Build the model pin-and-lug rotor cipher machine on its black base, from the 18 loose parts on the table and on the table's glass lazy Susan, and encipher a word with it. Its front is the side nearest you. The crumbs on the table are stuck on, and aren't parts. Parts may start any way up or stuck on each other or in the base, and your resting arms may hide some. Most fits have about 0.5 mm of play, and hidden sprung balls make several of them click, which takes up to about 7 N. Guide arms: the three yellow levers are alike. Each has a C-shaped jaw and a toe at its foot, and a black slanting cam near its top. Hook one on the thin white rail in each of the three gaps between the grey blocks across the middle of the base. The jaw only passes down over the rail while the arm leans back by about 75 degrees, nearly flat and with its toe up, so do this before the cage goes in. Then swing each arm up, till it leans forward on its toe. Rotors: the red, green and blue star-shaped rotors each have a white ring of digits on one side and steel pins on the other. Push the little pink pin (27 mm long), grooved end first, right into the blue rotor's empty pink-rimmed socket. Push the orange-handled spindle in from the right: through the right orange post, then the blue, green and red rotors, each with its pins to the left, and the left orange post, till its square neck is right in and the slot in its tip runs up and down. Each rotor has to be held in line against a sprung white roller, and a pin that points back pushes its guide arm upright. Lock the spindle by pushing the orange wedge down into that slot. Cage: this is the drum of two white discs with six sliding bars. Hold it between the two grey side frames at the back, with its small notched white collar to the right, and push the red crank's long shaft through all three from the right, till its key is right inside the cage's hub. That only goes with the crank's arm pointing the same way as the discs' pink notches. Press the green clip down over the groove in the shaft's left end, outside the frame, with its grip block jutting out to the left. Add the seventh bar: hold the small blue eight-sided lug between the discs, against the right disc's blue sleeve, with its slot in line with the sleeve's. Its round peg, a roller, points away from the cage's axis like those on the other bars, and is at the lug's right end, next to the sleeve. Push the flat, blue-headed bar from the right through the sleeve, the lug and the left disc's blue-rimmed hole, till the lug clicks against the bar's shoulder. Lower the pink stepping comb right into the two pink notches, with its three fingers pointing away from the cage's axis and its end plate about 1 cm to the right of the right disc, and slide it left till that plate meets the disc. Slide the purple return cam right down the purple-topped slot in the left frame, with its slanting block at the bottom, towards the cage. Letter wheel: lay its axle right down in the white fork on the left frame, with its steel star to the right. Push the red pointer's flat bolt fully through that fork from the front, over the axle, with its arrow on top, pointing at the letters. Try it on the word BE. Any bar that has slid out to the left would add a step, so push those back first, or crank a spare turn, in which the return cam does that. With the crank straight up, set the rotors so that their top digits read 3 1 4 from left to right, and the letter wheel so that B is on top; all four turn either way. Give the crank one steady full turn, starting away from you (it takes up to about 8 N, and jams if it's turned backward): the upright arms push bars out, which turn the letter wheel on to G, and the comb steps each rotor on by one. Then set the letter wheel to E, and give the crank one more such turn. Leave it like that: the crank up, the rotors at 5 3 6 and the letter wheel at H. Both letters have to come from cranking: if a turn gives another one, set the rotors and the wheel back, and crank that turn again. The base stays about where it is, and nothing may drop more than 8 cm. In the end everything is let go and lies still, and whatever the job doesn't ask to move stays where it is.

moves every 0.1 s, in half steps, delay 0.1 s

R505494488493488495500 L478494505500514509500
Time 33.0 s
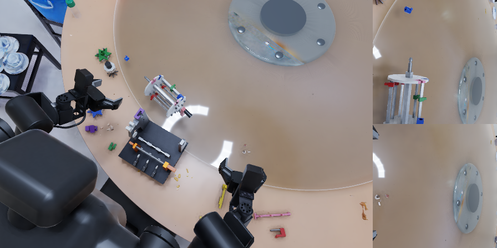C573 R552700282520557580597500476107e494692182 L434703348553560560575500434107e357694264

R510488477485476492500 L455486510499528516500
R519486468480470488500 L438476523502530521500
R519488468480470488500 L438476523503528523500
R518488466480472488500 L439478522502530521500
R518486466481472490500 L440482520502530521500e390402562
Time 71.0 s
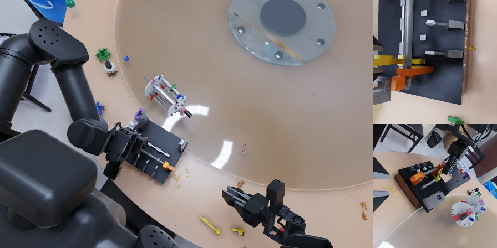C573 R537698254430555546570544556021e547606177 L460721304514593533411497546022e407632344

R529518438504490482512 L497476490
R522526439504492482500 L495478491
R519534436504490482500 L495476491
R517538433505490484500 L495476491
R511524456503496489500 L499484494
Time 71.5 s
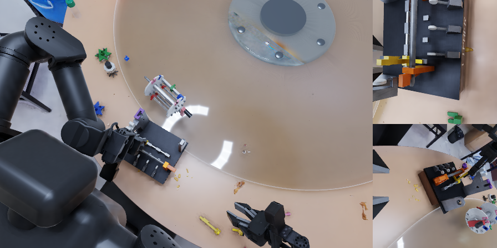C573 R543705238435563542570528565033e546605176 L459715302514593533411497546022e406629345

R507528458503496492500 L494478497497496499500
R507536449504492487500 L487466497494494497500
R510548436503492485500 L486458498491492496500
R506530459503494492500 L490472498495496498500
R502532461503494492500 L491476500491492496500
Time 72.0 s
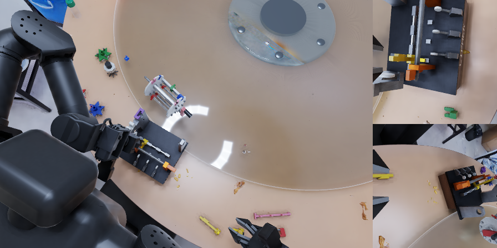C573 R545713227439568540568520570033e546608175 L457708302515594530409501542022e399627346

R503542453506490486500 L484474504486486494500
R502552443505490484500 L480470506483484493500
R501534463503496489500 L488480502489492497500
R495538469503494489500 L487480505488490495500
R491552466507488483500 L478474509483486493500e412510496
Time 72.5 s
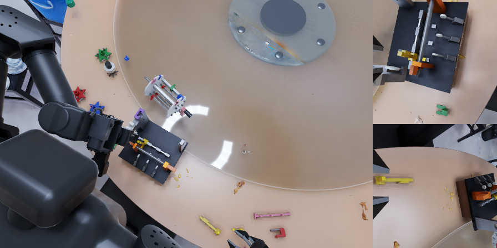C573 R545723217445574539564507576033e547613175 L453702303516597520406509532022e384627346

R489556465507488483500 L477472512481484494500e405512491
R480554492503496492500 L471472513479480490500
R468554517 L464468518477478490500
R470538520 L473478514483484493500
R473534516 L473476518485484492500
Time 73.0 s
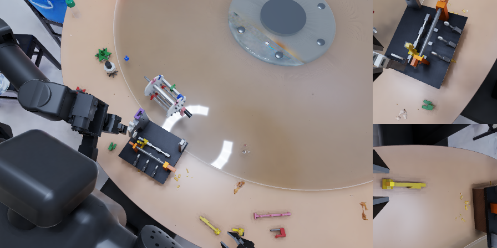C573 R540737216449577539561500579033e549621176 L445695307520598504403520513022e356628339

R472542519 L458474519478480491500
R474528516 L451470532474474489500
R489508506 L451474536474472489500
L448478538475472491500
L445480537475474491500
